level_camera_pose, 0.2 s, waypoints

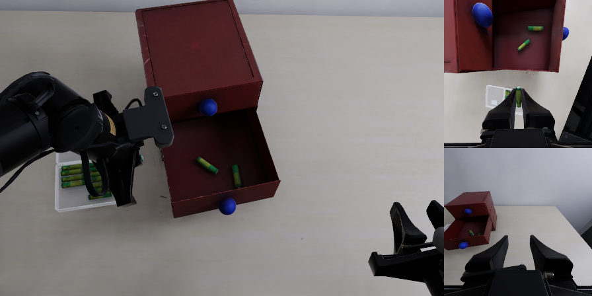R 274 470 155, -4 39 92, 100 -1 5, 41. L -107 548 261, 19 96 23, 29 17 -94, 9. Camera 722, 5 89 46, 100 -5 0
R568617289496539592600499505041 L473637315519596523529517406009

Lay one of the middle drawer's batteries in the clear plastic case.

R568617289496539592600499505042 L458648319511596527522524406000
